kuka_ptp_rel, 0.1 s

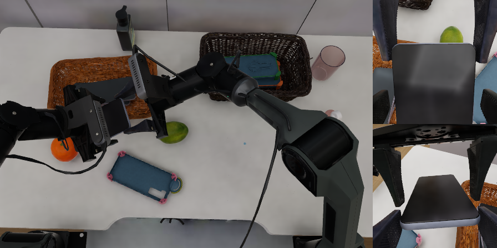R joints 37 122 -90 71 58 -113, 284 133 212, -23 86 -45, 94 31 12, 75. L joints 0 77 -40 -50 47 104, 269 179 195, 33 -56 -76, -93 -34 -15, 92. Camera 3 1 907, 35 0 -94, 2 -100 1

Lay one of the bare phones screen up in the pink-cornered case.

R: GRIP(34.0)
L: PTP_REL {A1 -0.07, A2 -0.11, A3 0.08, A4 0.00, A5 -0.18, A6 -0.07}
L: GRIP(51.5)
